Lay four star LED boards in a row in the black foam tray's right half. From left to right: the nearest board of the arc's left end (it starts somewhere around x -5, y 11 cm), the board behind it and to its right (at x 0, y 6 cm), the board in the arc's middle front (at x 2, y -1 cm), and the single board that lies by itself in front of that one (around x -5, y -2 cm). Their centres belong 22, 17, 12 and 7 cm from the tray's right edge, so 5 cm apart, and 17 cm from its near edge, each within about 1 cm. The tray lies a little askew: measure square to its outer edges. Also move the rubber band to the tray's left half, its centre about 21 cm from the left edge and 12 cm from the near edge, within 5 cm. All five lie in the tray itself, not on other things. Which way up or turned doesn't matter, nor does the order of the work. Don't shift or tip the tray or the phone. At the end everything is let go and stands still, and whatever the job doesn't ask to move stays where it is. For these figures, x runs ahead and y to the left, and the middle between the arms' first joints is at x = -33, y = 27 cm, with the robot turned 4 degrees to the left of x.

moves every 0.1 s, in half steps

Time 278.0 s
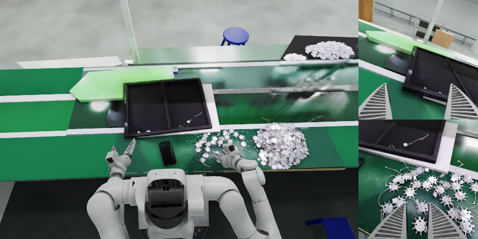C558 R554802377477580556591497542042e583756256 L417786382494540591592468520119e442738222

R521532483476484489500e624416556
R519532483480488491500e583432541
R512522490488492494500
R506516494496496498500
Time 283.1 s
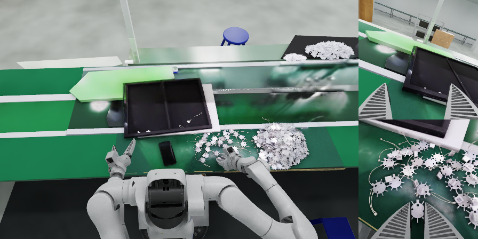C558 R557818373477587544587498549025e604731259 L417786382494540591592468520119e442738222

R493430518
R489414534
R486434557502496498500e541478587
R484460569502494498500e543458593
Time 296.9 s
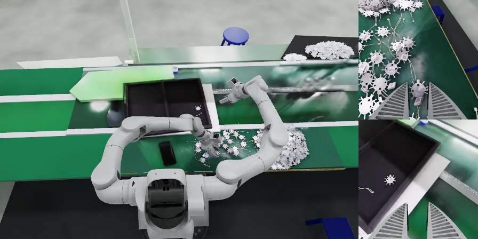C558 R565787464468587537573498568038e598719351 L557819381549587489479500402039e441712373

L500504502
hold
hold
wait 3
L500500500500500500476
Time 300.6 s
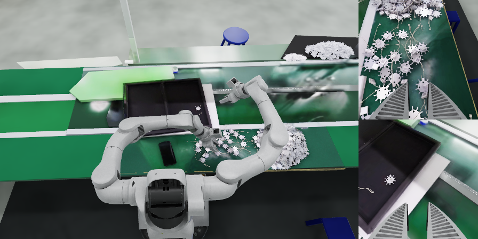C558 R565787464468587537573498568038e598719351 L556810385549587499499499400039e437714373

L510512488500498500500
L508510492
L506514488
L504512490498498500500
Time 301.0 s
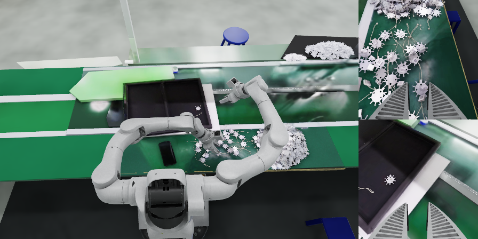C558 R565787464468587537573498568038e598719351 L558812384550587500500500400039e438715373

L502508494
L502508494e504488502
L502508494500498500500e506486502
L504502502502496500500
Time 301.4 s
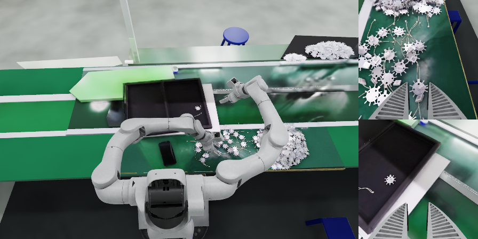C558 R565787464468587537573498568038e598719351 L558815382549587500502499400039e439715372

L504502498
L504502494
L502500496
hold
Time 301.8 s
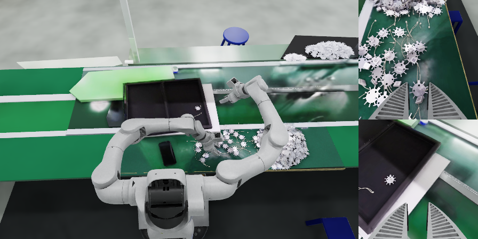C558 R565787464468587537573498568038e598719351 L559815382549587500502499400039e440715372

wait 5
L500508500
L500514500
L502514500
L502512502
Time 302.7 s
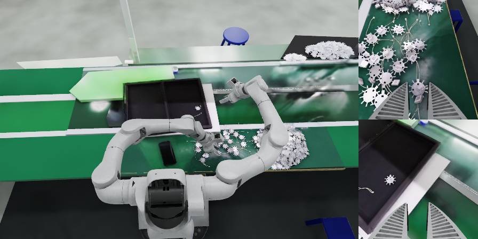C558 R565787464468587537573498568038e598719351 L558817382549587500502499400039e440716372

L502508500
L502508500
L502510502
L502510500e504492502
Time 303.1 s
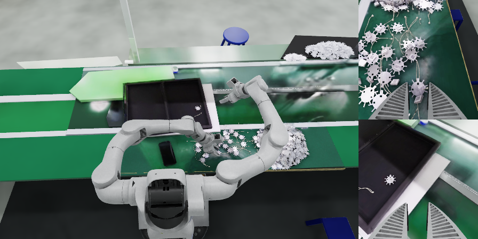C558 R565787464468587537573498568038e598719351 L558819381549587500502499400039e440717372

L502508500e504490502
L502498506
L500498504
L500500504
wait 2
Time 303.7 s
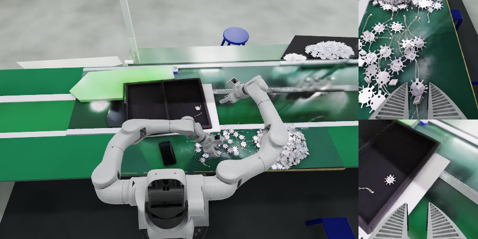C558 R565787464468587537573498568038e598719351 L559820381549587500502499400039e441716372

hold
L500500502500500500477
L500500502500500500477
L500498500500500500491
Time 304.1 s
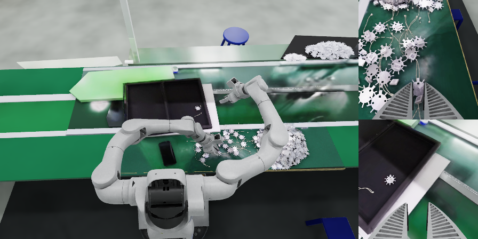C558 R565787464468587537573498568038e598719351 L558820382549587500502499400021e441716372

L502498500500500500495
L502500500500500500495
L500500500500500500495
L500500500500500500505
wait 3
L498476502
L498454504
L489430522500498500500
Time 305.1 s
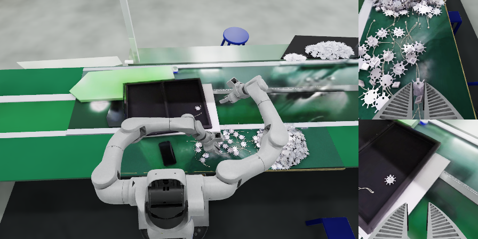C558 R565787464468587537573498568038e598719351 L559813382550587500502498400021e440713373

L477416541500496500500
L468438557502488500500
L462468563502480502500
L460484561500478502500
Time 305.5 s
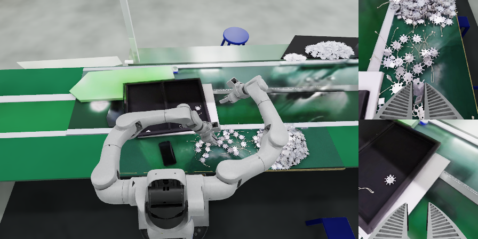C558 R565787464468587537573498568038e598719351 L553801393550587506512500401021e435707374

L462494561498478502500e478484503
L460502565498478502500e480482503
L464494575502478500500
L478496547500486498500
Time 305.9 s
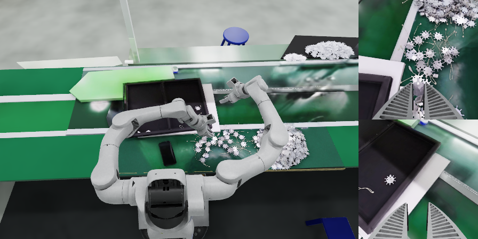C558 R565787464468587537573498568038e598719351 L547801405548587512526499403021e431705374

L475500541500486500500
L470500553500482500500e488486500
L464500565498478500500e488484500
L478494551502486500500
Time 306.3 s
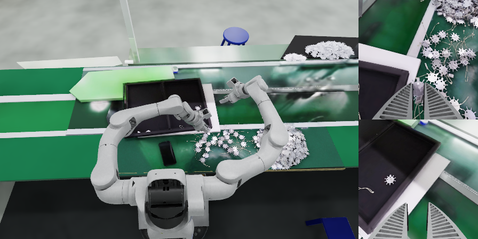C558 R565787464468587537573498568038e598719351 L541801415546587517537499407021e429704374

L477496545500486500500
L470496555500480500500
L462496569500478500500
L475504537498488500500e498486500
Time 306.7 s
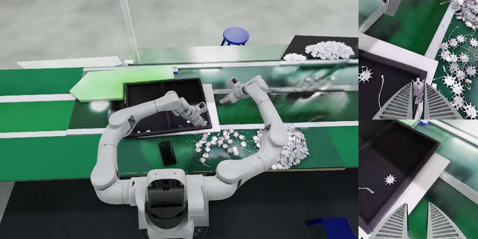C558 R565787464468587537573498568038e598719351 L536800425544587523547499412021e428704374

L475502539498486500500e500486500
L470492561502478500500
L466494567502476500500
L470498559500478500500
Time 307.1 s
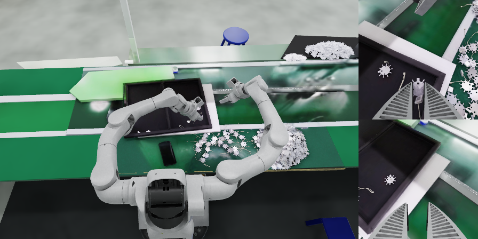C558 R565787464468587537573498568038e598719351 L530799437540587529559500420021e428702374

L468500561498476500500
L476500549498480498500
L476500551500478498500
L472500557500472500500
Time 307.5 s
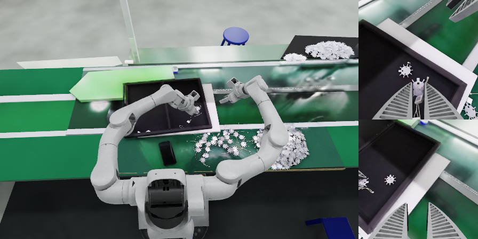C558 R565787464468587537573498568038e598719351 L524798448535587536572499431021e430702374

L481502539498480500500
L483510535498480500500
L476516547500472500500
L479530543500478498500
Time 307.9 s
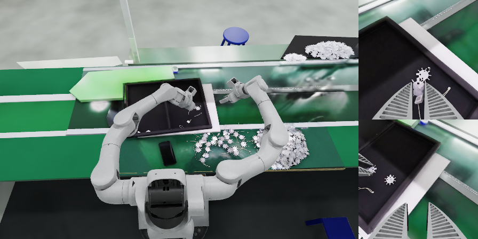C558 R565787464468587537573498568038e598719351 L519800458528587541583499444021e433703374

L487540528498486498500
L491530516500492500500
L496528508
L494532506
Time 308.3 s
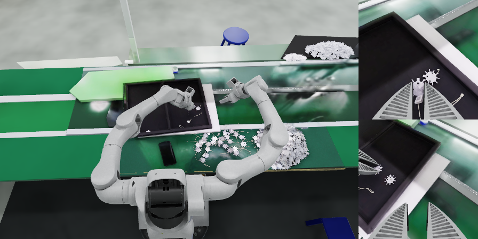C558 R565787464468587537573498568038e598719351 L517806461527587542585499448021e436705374

L496530504
L498526502
L500522502
L500520500
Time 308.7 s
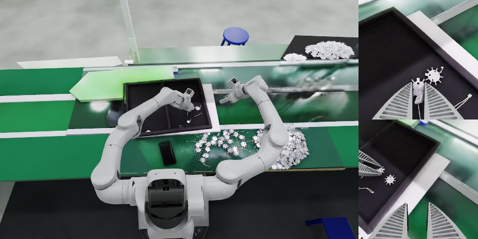C558 R565787464468587537573498568038e598719351 L517810462527587542585499448021e437707374

L500518500
L498514500
L500512498
L500514498
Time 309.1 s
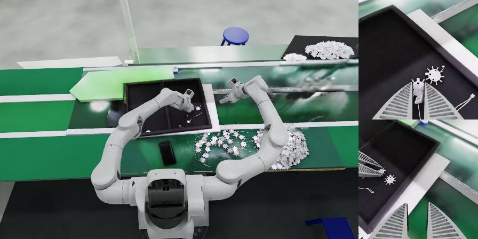C558 R565787464468587537573498568038e598719351 L517812462527587542585499448021e438708374

L498516500
L498514500
L500508498
L500506498
